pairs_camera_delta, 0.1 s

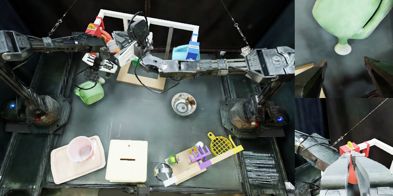R -112 -219 621, -73 -61 29, 68 -65 34, 0. L -231 -115 891, -26 45 86, -92 -38 -8, 57. Camera 840, 2 -45 -89

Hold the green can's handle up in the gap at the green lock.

R: position x=+0 y=+0 z=+0 | L: position x=+2 y=-3 z=+7 rotation rx=+0.9 ry=+0.5 rz=+3.0 grip=+1
